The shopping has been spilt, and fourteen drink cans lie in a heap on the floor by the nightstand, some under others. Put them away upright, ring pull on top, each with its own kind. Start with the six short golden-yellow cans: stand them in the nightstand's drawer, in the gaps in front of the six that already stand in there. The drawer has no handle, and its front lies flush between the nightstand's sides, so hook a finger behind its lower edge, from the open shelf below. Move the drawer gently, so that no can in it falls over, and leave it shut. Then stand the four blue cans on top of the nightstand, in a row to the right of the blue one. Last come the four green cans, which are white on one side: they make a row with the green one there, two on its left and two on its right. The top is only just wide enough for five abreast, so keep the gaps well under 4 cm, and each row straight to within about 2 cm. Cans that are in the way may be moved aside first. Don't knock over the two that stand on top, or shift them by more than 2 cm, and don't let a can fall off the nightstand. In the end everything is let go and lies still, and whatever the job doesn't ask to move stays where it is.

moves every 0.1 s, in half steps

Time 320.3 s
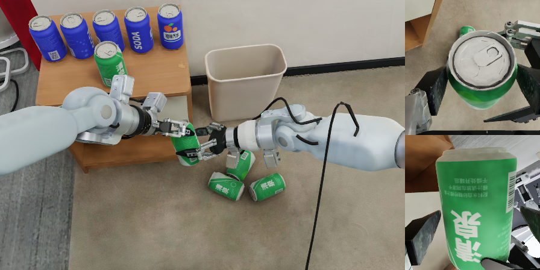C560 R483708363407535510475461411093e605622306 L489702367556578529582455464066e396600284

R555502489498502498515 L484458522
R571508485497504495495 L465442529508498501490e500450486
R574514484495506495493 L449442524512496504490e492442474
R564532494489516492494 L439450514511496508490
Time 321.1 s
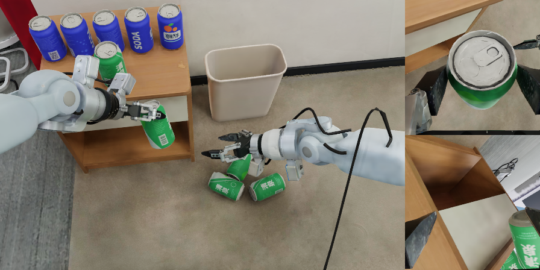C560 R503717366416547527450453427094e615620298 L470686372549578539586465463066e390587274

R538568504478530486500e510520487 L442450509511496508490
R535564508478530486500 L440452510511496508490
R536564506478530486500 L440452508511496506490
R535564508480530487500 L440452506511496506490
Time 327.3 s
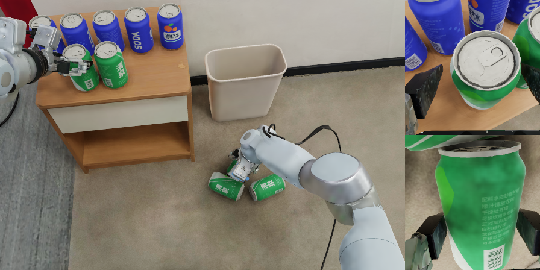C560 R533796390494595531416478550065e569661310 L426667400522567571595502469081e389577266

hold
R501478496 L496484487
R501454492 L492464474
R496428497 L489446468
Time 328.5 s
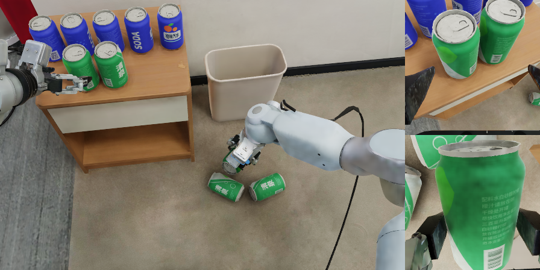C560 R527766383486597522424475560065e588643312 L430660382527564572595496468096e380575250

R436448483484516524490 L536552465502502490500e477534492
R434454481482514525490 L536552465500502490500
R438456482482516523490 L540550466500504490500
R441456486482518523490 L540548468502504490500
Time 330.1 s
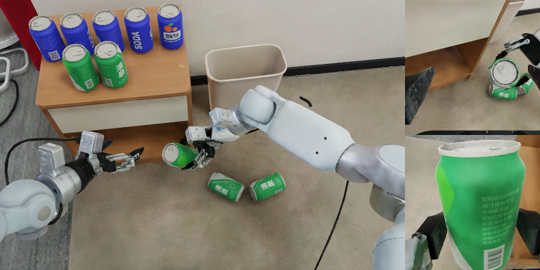C560 R480736366432573492475487596065e588653308 L456698358546552572589475462096e374598256

R463470490492506513490 L519526483501502494500
R459466489490510514490 L523524484501500494500
R456466487489510516490 L524530480499500494500
R473476492494504511490 L516516486
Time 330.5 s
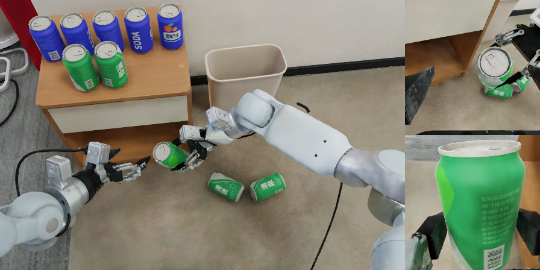C560 R474732364426567492482492598065e588655306 L459703354548550572588472461096e374602258

R479478494494504509490 L512514490501502496500
R474476496494506509490 L513512492
R474476496494506509490 L511514492
R479478494495504507490 L509510493500500498500
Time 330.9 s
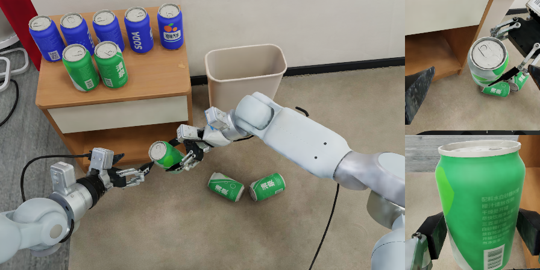C560 R471730362423563492486495599065e588657306 L462706353549549572587470461096e375604260

R480478497497502508490 L509508493
R478478496497502508490e497514493 L509508493501500496500
R478478496497504508490e497516491 L511508496
R481480495497502508490 L509508495
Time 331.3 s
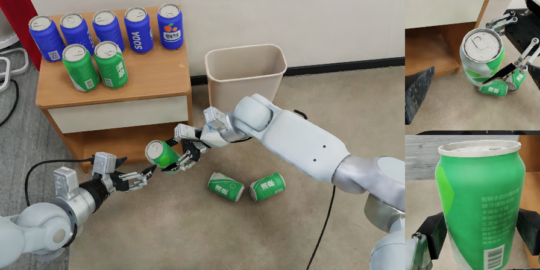C560 R468728362421561492488498599065e588659305 L463708351550548572586469461096e375605261

R487482496497500506490 L506502499
R490484500
R493486503
R495488503
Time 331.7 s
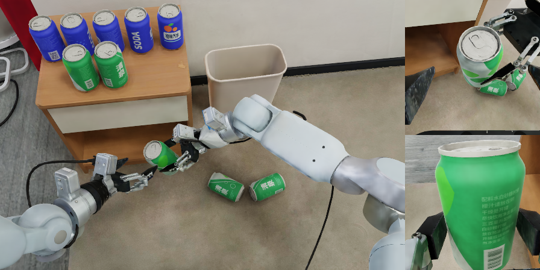C560 R467728361420560491488498599065e588659304 L463708351550548572586469461096e375606261

R495488503
R495486503
R495490503
R498492502
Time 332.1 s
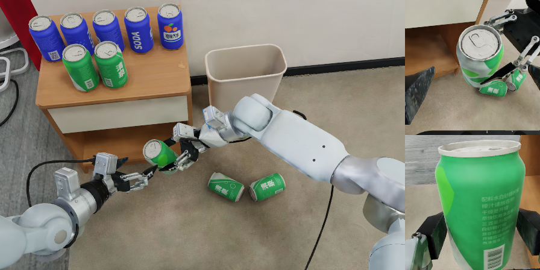C560 R467727361420559491488499599065e588659304 L464708351550548572586469461096e375606261

R498494502
hold
hold
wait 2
L514512516
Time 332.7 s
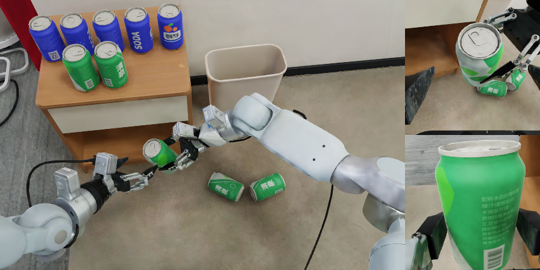C560 R467726362420559491488498599065e587659305 L464708352550548572586469461096e376606262

L527522535
L529526543
L523526544
L518524537500500500488
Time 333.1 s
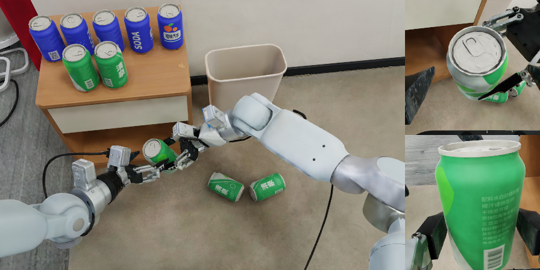C560 R467726361420559491488498599065e587659305 L470713359551548572586469460094e381610271

L515520531500500500488
L507512519500500500460
L504506511500500500460
L499502506500500500460e496510497
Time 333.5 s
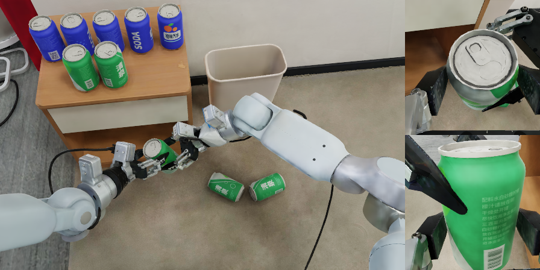C560 R467726362420559491488499599065e588659305 L472715362550548572586469460066e383612274

L502502500500500500460e497508495
R496500497 L500500500500500500460
R496500497 L500500500500500500460
R498498498502500502537
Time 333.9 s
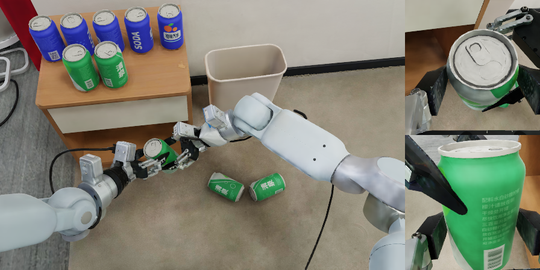C560 R467726362420559492488498599066e588659304 L472715362550548572586469460066e383613273

R502496498502500500537
R520494499500500500533 L488478500
R545500507498502498515 L477450502
R559498514 L460436510502498502490
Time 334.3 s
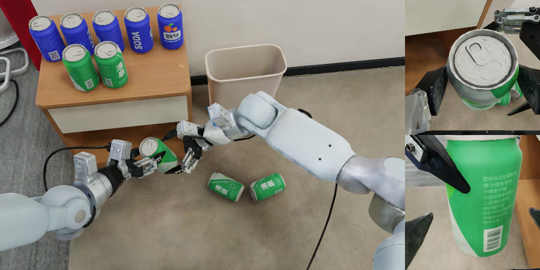C560 R470723361419558491487498599101e591658304 L469711362550549571587469461066e381610270

R559496512 L454438511501498504490
R559506510499506494493 L447442514501498506490
R559516510500508490493 L447444514501498506490
R554530507498512486494 L447442516501498506490
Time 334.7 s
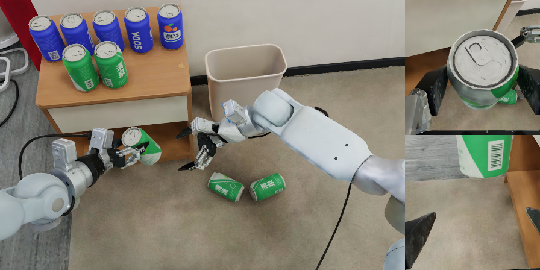C560 R480723363420560494491499600095e596656302 L458701364547552571588473462066e376602262

R550544504497514481500 L445442515501498506490
R547554500495512479500 L445442515501498506490
R547556498495512479500 L445442515501498506490
R549556500495514479500e517508485 L445442515503498509490e481484452
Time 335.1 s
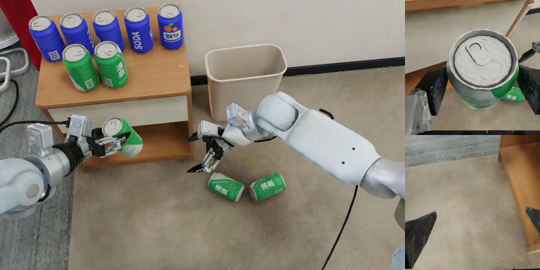C560 R487730364428570499499501600095e600655300 L448692365543556571590477463066e373596253

R549556500497514481500e515510482 L442442517503498509490e483488453
R545552499497514481500 L442440519501498506490
R549552500495514481500 L444438519503498507490
R549552498495514481500 L440440519503496507490
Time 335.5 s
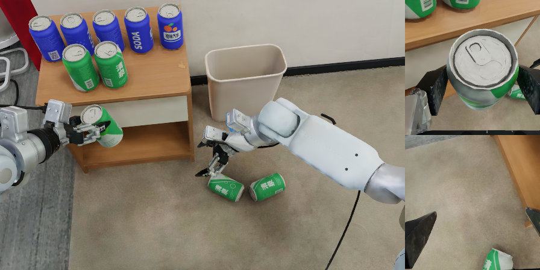C560 R494738365437577503509503600095e602656298 L437683367539558571592482464066e370594245

R551556498495514479500 L442444517501496506490
R551556498497514479500 L442442519501498506490
R549554498497514479500 L440440519503498507490
R551556496495514479500 L438442518503496509490
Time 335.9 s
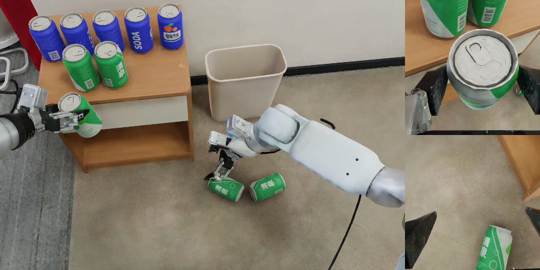C560 R501746365447585507519503598095e603656297 L426673370536561571593487465066e370591239

R549554498495514481500 L441442517501496508490
R549554498495514481500 L443440515501498506490
R551556498495514479500 L439440516503498507490
R551556498497514479500e497494506 L439446526501496508490
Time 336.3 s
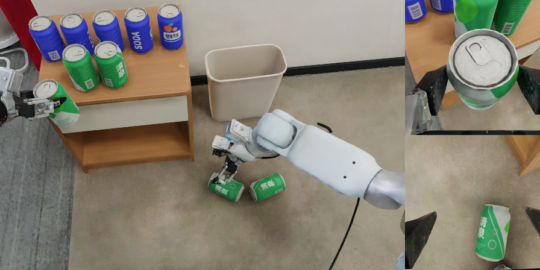C560 R508754366458590509528503596095e602657297 L415664372531563571594491466066e370588236

R551556498497514479500e497492508 L442448533501496508490
R555552499496512477500 L451458551501496508490
R552550503495514479500 L459468564503496509490
R550546504497514481500 L473484566501498508490
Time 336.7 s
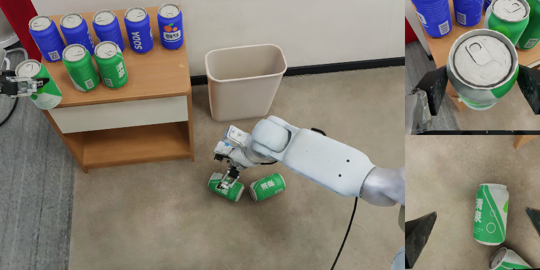C560 R515763365469595510537502593095e600655300 L407659381526566571595497468066e373584242

R552542504499510482500 L482494558501498506490
R546534504499508484500 L488496549
R534524502498504489500 L493494529502498502490
R534520504500504490500 L494494525
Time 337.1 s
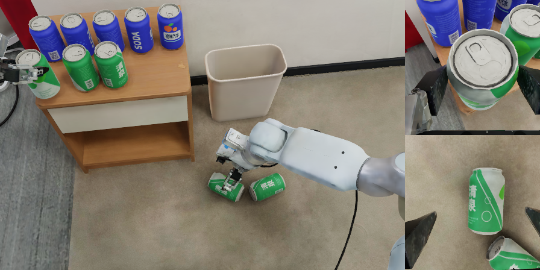C560 R519767366476597510541501591095e598649304 L405659388524567571595500469066e377582250

R532520503500506490500 L495492528
R530522501500504490500 L497494528502500502490e520486528
R530518503499504492500 L496492524e518486523
R530518503499504492500e492480513 L495494519
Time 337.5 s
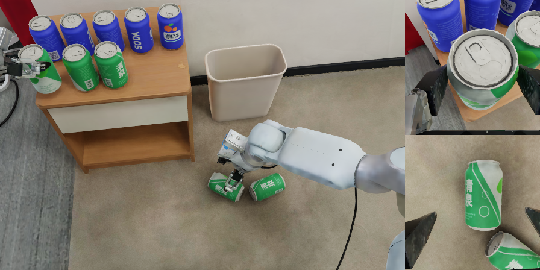C560 R521769365480597510544500590095e596648306 L405660393523567571595501468066e380581254

R528516503499504492500e489476516 L493492519502498502490
R528516505501504492500 L497496520
R530516505501504492500 L497494520
R526514502499502494500e495488507 L496494513
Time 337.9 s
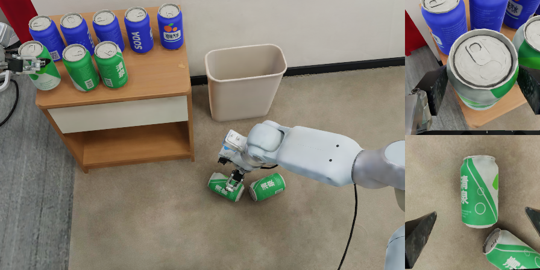C560 R523771366482598510545499589095e594645308 L404660395522567571595502469066e381581257

R520512499e495488507 L499492508
R521508506 L501490504
R520506503 L501490504
R520508501 L499492504
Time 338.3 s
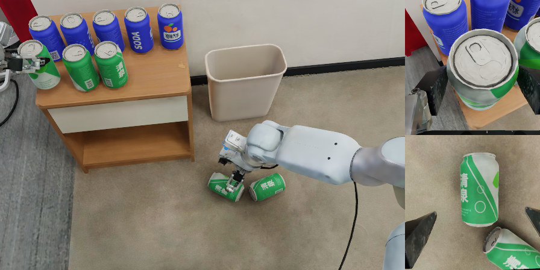C560 R524771366483598510545499589095e593644309 L404660396522567571595502469066e381581257

R516508501 L499492504
R510506500 L502494502
R506504499
hold
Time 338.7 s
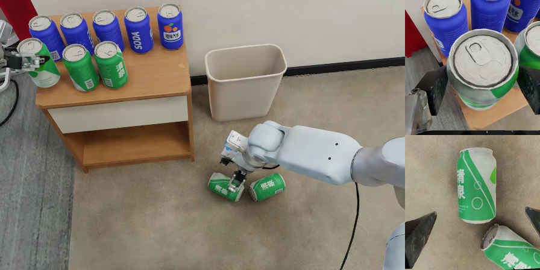C560 R525772366484598510545498589095e593644309 L404659396522567571595502469066e381581257

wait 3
R494524501500502500493 L502508500
R487546504500504500493 L506516501
R481560503500504500495 L508524501
R483558505500504500500e453524513 L508528501
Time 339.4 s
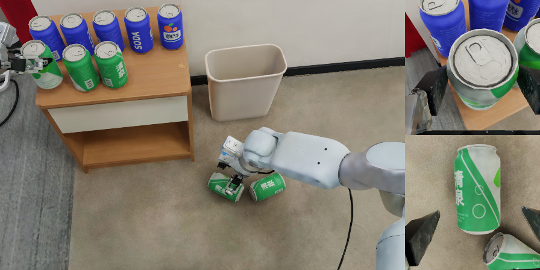C560 R523781366485598510547498588088e588649309 L405661397522566572595502469066e381581258

R487556506e451518512 L504526501
R495548507 L502522498
R497538508 L502518498
R495532503 L500516498
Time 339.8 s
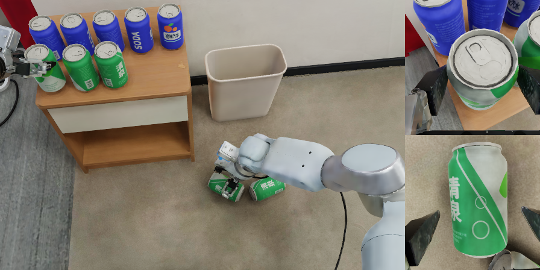C560 R521790368485598511548498588088e580653311 L406665397522566571595502469066e381583259

R493526503 L500516498
R496520501e477502506 L500514498
R496516501e478498509 L498512500
R497512506 L498510500
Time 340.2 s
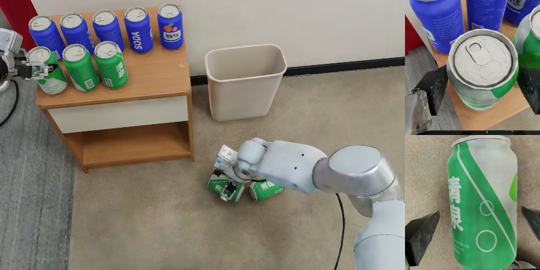C560 R521794367485598510548498588088e576655311 L406667397522567571595502469066e381583259

R496510510 L498510500
R493512503 L498508500
R496512499500502502460 L498506500498500502517
R494508499500502502460 L498504500500500502517
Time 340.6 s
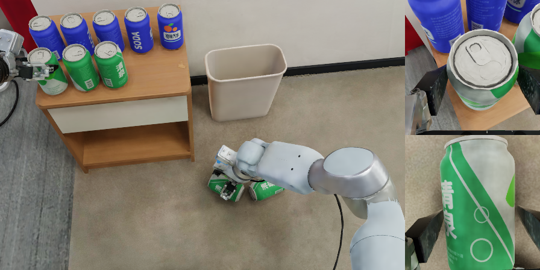C560 R521796368485598511548498588072e574656311 L406667397522566572595502469072e381583260

R494504501500500502460e487492506 L496504497500500500515
R493500503500500500460e489490508 L495510493498498500505
R496500499500498498460 L495512493
R496500499500500500460 L499510496
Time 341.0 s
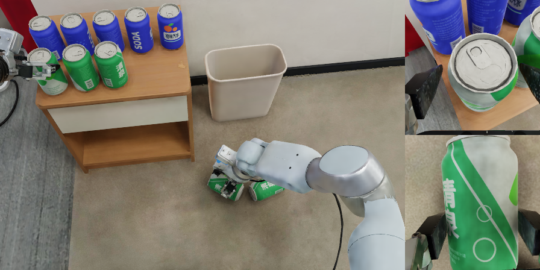C560 R520796368485598511549498587065e573655312 L406667397521566572595502469081e381583260

R496500499 L498508498
R496500499 L498506498
R496500499 L498504498
R496500499
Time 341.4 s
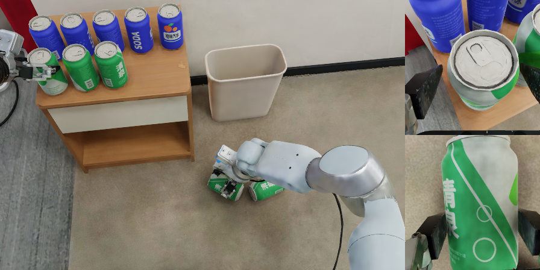C560 R520796368485598511549498587065e573655312 L406667397521567571595502470081e381583259

R496478497 L494480485
R498456498 L490460472
R498436502 L487440467
R494428509 L492436464
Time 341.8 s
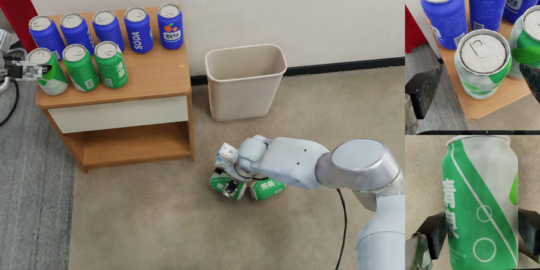C560 R522789367486599510549498587065e578650313 L404660391521567571595502470081e379581253

R489426504 L503444458501504496514
R489426504501498504490 L518452454499504494514
R485426504503498509490e527436510 L537488461498506489510
R485426506503500509490e523434510 L557514473498506486500
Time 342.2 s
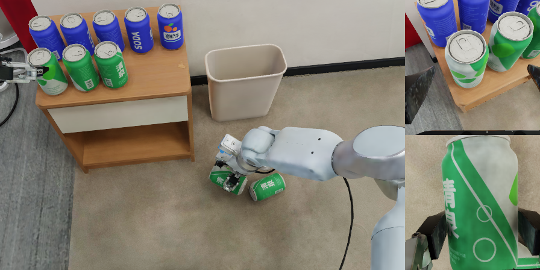C560 R521777367483598510549499587065e585640314 L408654384526566570595496468095e376580245

R485426504502498511490 L563534476497506483500
R481428503502498514490 L564536478497508483500
R473432502501498518490 L562536480497508483500e499508508
R465430502503498521490e527458494 L562536478497506483500e499510508
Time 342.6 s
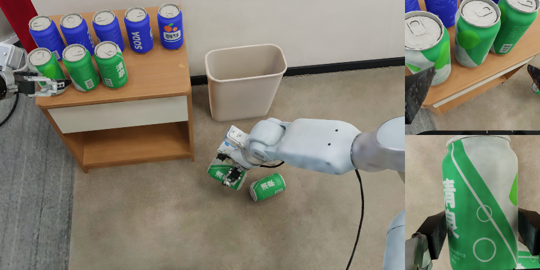C560 R518765366474596511548503588065e591632313 L420661379537564567592484464095e375582246

R461430504502498525490e525460494 L562540478496506485500
R461432504502496525490 L562540478497508483500
R463438502502498525490 L562538480497508483500
R459436501502498527490 L560536479497506483500
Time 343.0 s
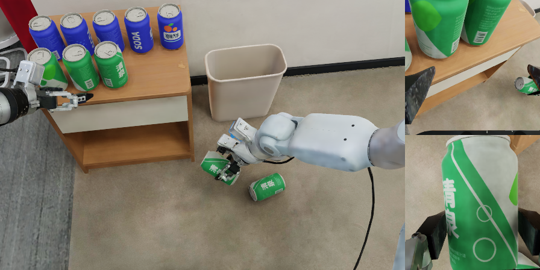C560 R511754366459590511545510589065e596627311 L431668375547561564588473461095e374586248

R457432503503498529490 L564536478497506483500
R457432505503498529490 L562536478497506483500
R459432503501498529490 L562538478497508483500
R457432503501498529490 L564536478497508483500
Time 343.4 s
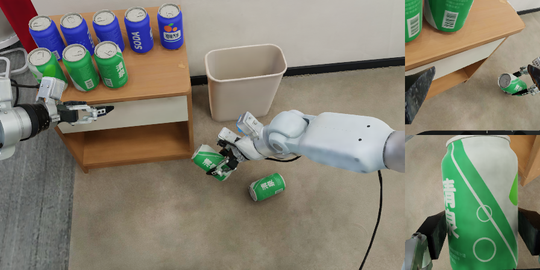C560 R504743365442581511541517590065e602626308 L443675371556556560583462458095e374590251

R459432503504498527490 L564536478497506483500
R457434501504498527490 L564536478497506483500
R458434499501498529490e521516483 L564538478496508485500
R460434499501498529490e519520483 L564538478496508485500
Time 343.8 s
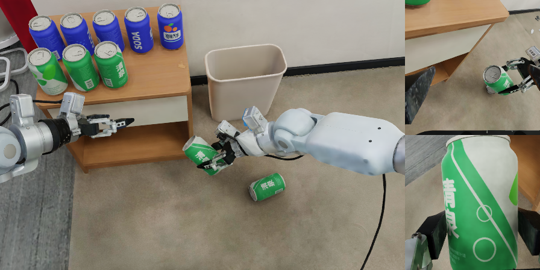C560 R497731365429569511536523590065e605627305 L455682367565551557576452456095e375595256

R461434502503498529490 L564536480497508483500
R460434499503496529490 L564536478497508483500
R462440500502496527490 L556534481498506486500e504538525
R469448503500498522490 L547528485498504488500e505536521
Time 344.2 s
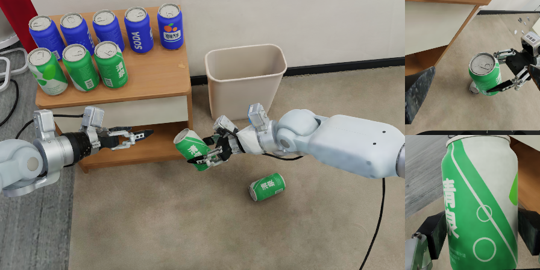C560 R490721364417555510529528591065e607630304 L466689363572545553569444454095e376601262

R477456506501500516490 L538522488498504489500
R485468506502500511490 L523510496499502494500
R487470504502500511490 L519508497501502496500
R486470502500500512490 L521506497501502494500
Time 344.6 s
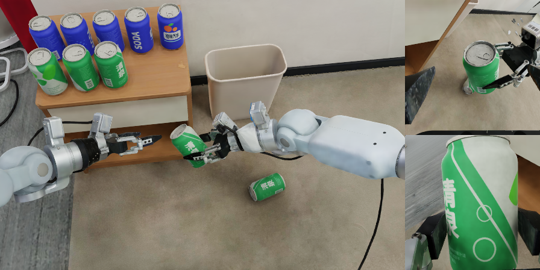C560 R487716364414550510527529592065e608631303 L471692361575542551565440454095e377604264

R486470502500500510490 L523508494499504494500
R487474504503500509490 L517508497
R487474504503500509490e503512494 L514506498501502496500
R488474502501498508490e503512494 L514504498
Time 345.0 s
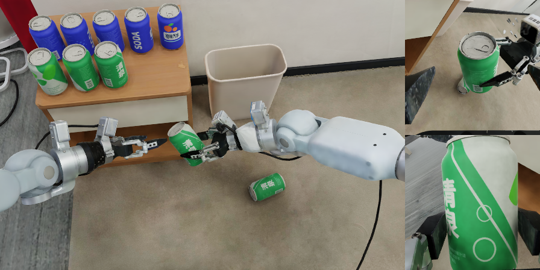C560 R485714364412546510526530592065e608632303 L474694360577540550563438453095e378606266

R488474502501498508490 L515506496501500496500
R491476507501500508490 L516504499
R491480505501500506490 L512504498
R493484503 L506498499
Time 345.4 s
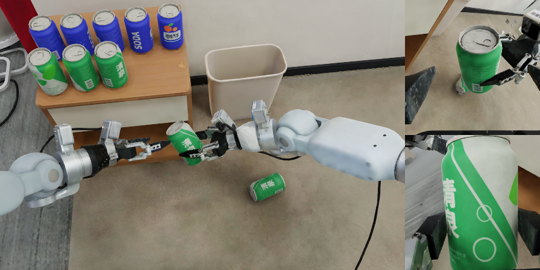C560 R485712364410543509525531592065e608633302 L475695360577539550562437453095e379607267

R493486503 L502496500
R493486503 L502496502
R493486503 L502496502
R495486503 L502496502
R496490501 L502498502
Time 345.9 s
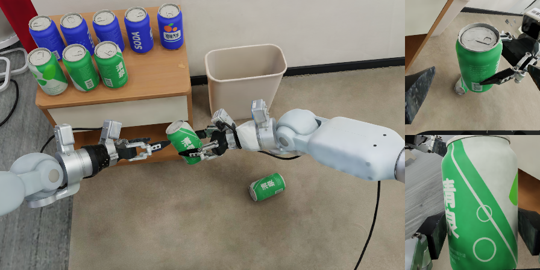C560 R484711365410543510524531592065e608633302 L476695360577539550562437453095e379607267

R496492501
R498494502
R498496500
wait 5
L518508511
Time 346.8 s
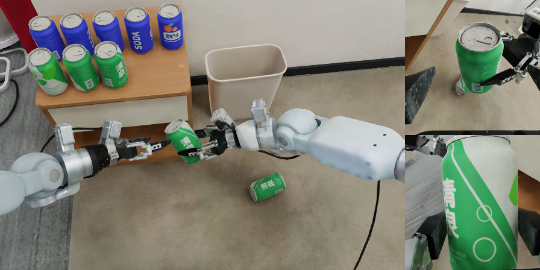C560 R484710364410542509524531592065e608633302 L476695360577539550562437453095e379608268

L539516525
L548520528
L544522528
L535520524500502500489
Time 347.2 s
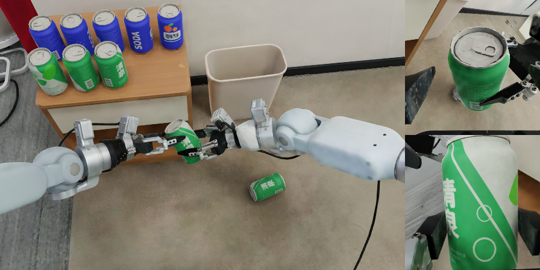C560 R484710364410542509524531592065e608633302 L485699365578539550562437452094e385611275

L527516519500502500489
L514510512500500500460
L507506505498500500460
L501502504498500500460
